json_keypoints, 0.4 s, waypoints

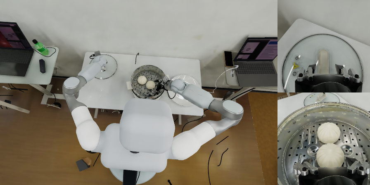R 491 -94 177, 30 55 -78, 87 -49 -1, 90. L 722 388 81, 46 20 -87, 42 -91 1, 55. Camera -18 -8 1359, 35 2 -94, 8 -100 1
{"right": {"points": [454.5, -160.3, 269.8, 443.1, -66.9, 177.2, 538.9, -121.0, 176.2]}, "left": {"points": [666.9, 363.2, 184.7, 737.6, 353.7, 81.1, 705.8, 422.0, 80.5]}}

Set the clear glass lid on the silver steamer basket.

{"right": {"points": [455.3, -190.8, 318.7, 445.6, -96.5, 226.7, 541.4, -151.2, 226.6]}, "left": {"points": [676.6, 371.1, 162.7, 747.3, 362.0, 58.8, 714.7, 431.2, 58.8]}}
